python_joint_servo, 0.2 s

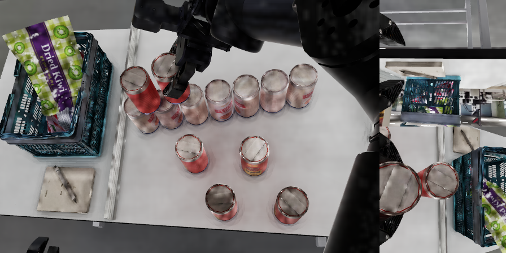R joints 76 -157 -46 -74 -74 9 36, 531 -44 217, 2 53 -85, 100 -5 0, 64. L joints 43 35 -29 -94 126 -24 -44, 183 289 32, 95 -4 -31, 31 -2 95, 54. Camera 145 -206 866, 38 16 -91, 3 -99 -16
right.servo_j([1.332, -2.742, -0.799, -1.299, -1.287, 0.163, 0.628])
right.gripper.move(0.064)
left.servo_j([0.747, 0.612, -0.501, -1.637, 2.193, -0.420, -0.773])
left.gripper.move(0.054)

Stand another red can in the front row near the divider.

right.servo_j([1.326, -2.731, -0.798, -1.322, -1.288, 0.166, 0.615])
right.gripper.move(0.048)
left.gripper.move(0.055)
